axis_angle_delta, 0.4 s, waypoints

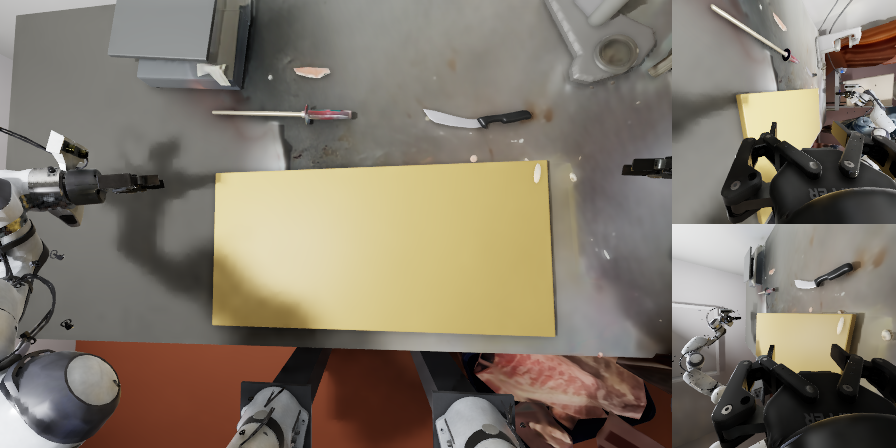R 607 -495 210, 16 87 -48, 10 -49 -86, 87. L 608 476 203, 16 -86 -49, -8 -51 86, 88. Camera 464 -3 833, 6 11 -99, 0 -99 -11

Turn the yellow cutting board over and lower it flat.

right position: 0.0 -0.5 -0.9; rotation: -0.97 0.21 -0.07 1.3; gripper: 8.7
left position: 0.0 0.2 -0.3; rotation: 0.98 -0.04 -0.21 0.5; gripper: 8.8
